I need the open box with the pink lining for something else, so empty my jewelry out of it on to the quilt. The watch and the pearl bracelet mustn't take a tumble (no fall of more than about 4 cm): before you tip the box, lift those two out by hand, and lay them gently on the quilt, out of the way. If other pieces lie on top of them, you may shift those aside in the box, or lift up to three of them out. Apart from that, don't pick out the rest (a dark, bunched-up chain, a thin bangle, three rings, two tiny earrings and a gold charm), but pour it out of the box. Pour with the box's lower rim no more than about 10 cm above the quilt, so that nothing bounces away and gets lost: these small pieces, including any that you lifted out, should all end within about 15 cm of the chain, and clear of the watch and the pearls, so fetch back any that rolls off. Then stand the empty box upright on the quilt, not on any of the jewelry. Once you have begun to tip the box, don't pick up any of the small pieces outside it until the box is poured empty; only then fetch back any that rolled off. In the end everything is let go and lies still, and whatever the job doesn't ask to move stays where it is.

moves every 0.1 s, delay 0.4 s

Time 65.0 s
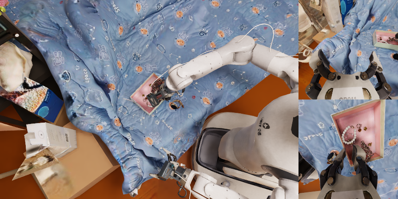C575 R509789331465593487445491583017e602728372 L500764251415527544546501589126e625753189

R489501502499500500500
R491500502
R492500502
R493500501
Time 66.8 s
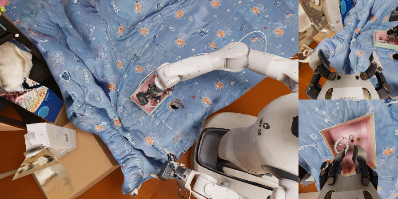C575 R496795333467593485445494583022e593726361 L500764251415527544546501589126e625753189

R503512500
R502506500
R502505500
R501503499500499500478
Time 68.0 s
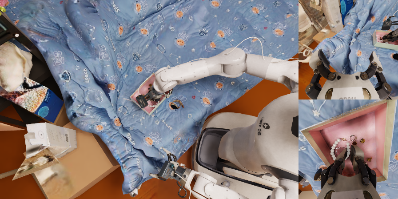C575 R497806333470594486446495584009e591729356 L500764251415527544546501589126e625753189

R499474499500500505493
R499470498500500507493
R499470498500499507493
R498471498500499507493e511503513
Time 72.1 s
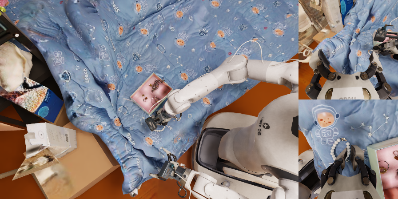C575 R505805297458586471446502584008e599741354 L500764251415527544546501589126e625753189

hold
hold
hold
hold
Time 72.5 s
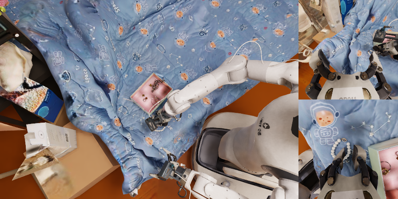C575 R505806297458586471446502584021e600742353 L500764251415527544546501589126e625753189

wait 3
R500485500
R500470500
R498456503499499503500
R499452508498497506500
R504467521498495508505
R507483530498493509505
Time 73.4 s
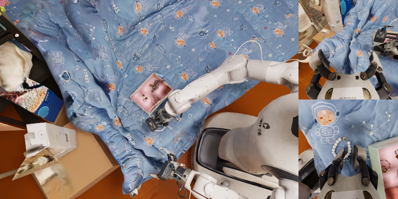C575 R506803297459587471446502584021e600741355 L500764251415527544546501589126e625753189

R510495531498493506500
R511498530498493506505e526504521
R510499533497492507505e528504520
R511502534497493506500
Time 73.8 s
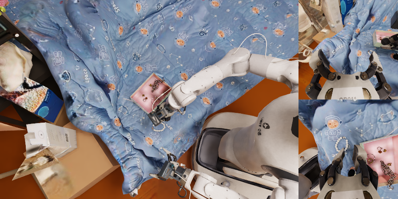C575 R506788303453582467441499581024e604739363 L500764251415527544546501589126e625753189

R507502526499496504500
R506501520499496504500
R506500518499495504500
R505501520499496504500
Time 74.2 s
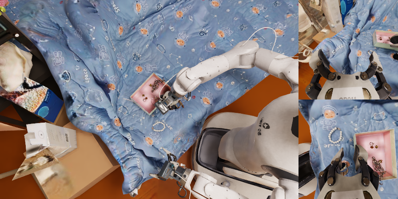C575 R511788315450576459432495573030e614739373 L500764251415527544546501589126e625753189

R503500515499497503500
R503502514499498502500
R502501511
R502501510500499501500
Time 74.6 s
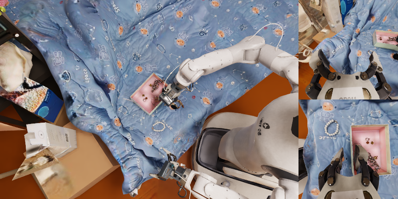C575 R513788323448572454428492568030e620738378 L500764251415527544546501589126e625753189

R502500508
R502501509500499501500
R501501508
R501501507500499501500
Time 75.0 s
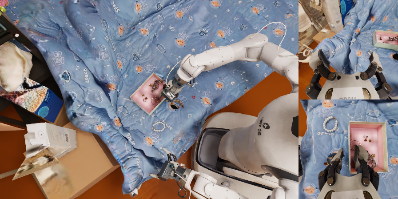C575 R515788328448570451426491566030e623737380 L500764251415527544546501589126e625753189

R500500504
R500500503
R499500502
hold
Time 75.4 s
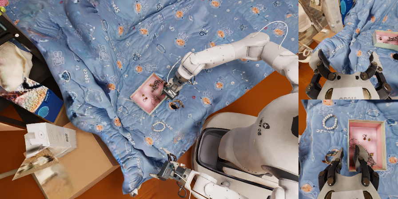C575 R515788330448569450424489565030e625736381 L500764251415527544546501589126e625753189

hold
hold
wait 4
R500506499500500496500
R501513499500501492500
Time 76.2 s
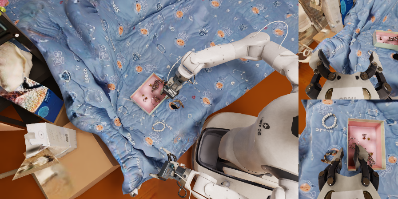C575 R516788331448569450424489564030e625736381 L500764251415527544546501589126e625753189

R501516499499501491500
R501517500500500490500
R500519501500500494500
R498519500
R501514500
R503510499
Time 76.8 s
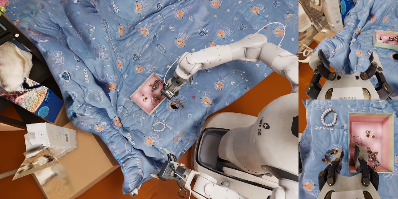C575 R516792331453573450424496565030e622737379 L500764251415527544546501589126e625753189

R501507499
R502506499500500499470
R502503499500500499470
R501502499500500500483
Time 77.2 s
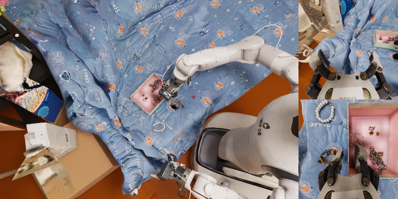C575 R515799331457575450424500565030e619738377 L500764251415527544546501589126e625753189

R501502499
R502502499
R502501500
R502497500
